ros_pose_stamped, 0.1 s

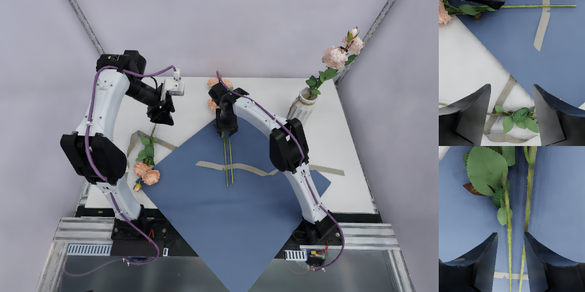R 399 9 40, 25 9 -96, 8 -99 -8, 33. L 341 194 235, 3 -71 -71, -100 -7 2, 51. Camera -114 15 842, 49 2 -87, 3 -100 -1
right_pose: {position: {x: 0.3986, y: 0.0094, z: 0.0404}, orientation: {x: -0.990, y: -0.033, z: -0.128, w: 0.042}}
right_gripper: {position: 0.0326}
left_pose: {position: {x: 0.3414, y: 0.1940, z: 0.2346}, orientation: {x: 0.676, y: -0.629, z: 0.274, w: 0.269}}
left_gripper: {position: 0.0508}

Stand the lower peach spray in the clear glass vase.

right_pose: {position: {x: 0.4000, y: 0.0146, z: 0.0283}, orientation: {x: -0.991, y: -0.032, z: -0.121, w: 0.047}}
right_gripper: {position: 0.0321}
left_gripper: {position: 0.0501}
